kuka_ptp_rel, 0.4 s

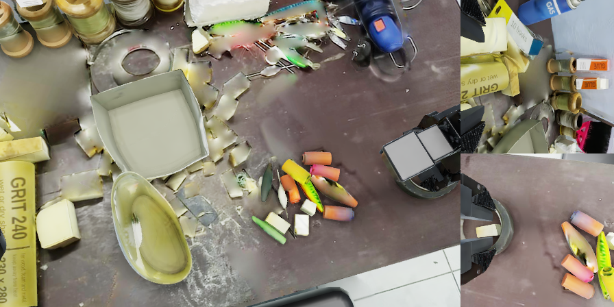R joints -95 -91 117 -139 6 39 67, 286 -356 59, -1 0 -100, 99 16 -1, 23. L joints 19 9 28 -154 -13 72 -55, 374 331 144, 79 -22 -57, -26 -96 0, 82. Camera 167 -3 767, 30 -8 -95, -26 -97 0

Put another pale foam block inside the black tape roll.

R: PTP_REL {A1 0.78, A2 11.27, A3 -7.11, A4 -7.39, A5 -26.41, A6 30.77, A7 -16.86}
R: GRIP(24.1)
